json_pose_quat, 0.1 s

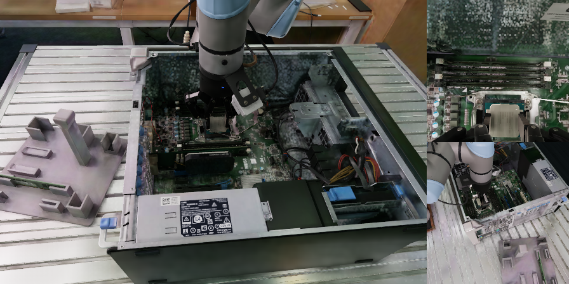R 319 -38 47, -8 5 -100, 1 100 5, 38. Camera 749 -133 505, -63 13 -77, 13 99 7
{"arm": {"position": [0.319, -0.038, 0.047], "rotation": [0.040, -0.004, -0.999, -0.027], "gripper": 0.038}}

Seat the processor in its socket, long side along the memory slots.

{"arm": {"position": [0.319, -0.038, 0.044], "gripper": 0.000}}
